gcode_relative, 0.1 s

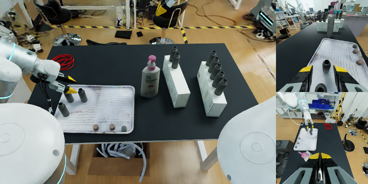R 824 -58 401, -1 57 -82, 100 2 1, 0. L 688 327 107, 22 -65 -73, -95 -30 -2, 56. Camera 125 32 757, 63 -1 -78, -1 -100 1

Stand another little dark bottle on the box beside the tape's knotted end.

T2 G91 G1 X0.8 Y-4.4 Z-9.8 A0.0 B0.3 C1.1 S57.6
